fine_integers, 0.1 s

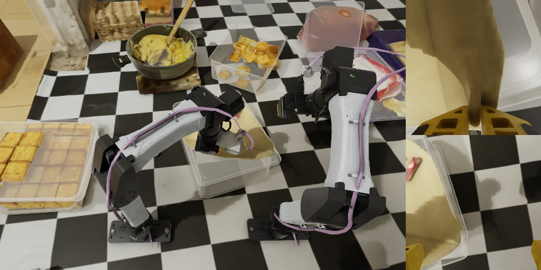R 276 -270 307, 46 0 -89, 1 -100 1, 94. L 214 2 203, 16 -4 -99, -97 20 -16, 9. Camera -171 39 842, 56 -2 -83, -2 -100 2
27570,-27045,30659,30489,221,7374,9425,21366,171,20281,-19160,23598,-2025,935

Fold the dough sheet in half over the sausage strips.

27568,-27036,30678,30486,226,7383,9440,21567,-9,20669,-19011,23829,-2110,644
